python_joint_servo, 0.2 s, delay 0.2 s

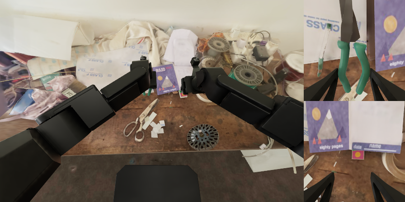R joints -34 29 59 -94 -53 -42 63, 564 -131 98, 33 18 -93, 15 -98 -13, 60. L joints 38 -10 -58 74 43 50 -72, 596 60 70, 21 -6 -98, 3 -100 7, 54. Torso joints 11. Base. Camera 218 27 600, 49 1 -87, 1 -100 -1
right.servo_j([-0.592, 0.501, 1.023, -1.643, -0.929, -0.733, 1.096])
right.gripper.move(0.060)
left.servo_j([0.661, -0.178, -1.004, 1.297, 0.755, 0.881, -1.263])
left.gripper.move(0.054)
torso.move(0.011)
base.move(0.000, 0.000, 0.000)

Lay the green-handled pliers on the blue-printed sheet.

right.servo_j([-0.645, 0.467, 1.142, -1.611, -0.824, -0.833, 1.175])
left.servo_j([0.672, -0.128, -1.042, 1.159, 0.743, 0.875, -1.218])
left.gripper.move(0.048)
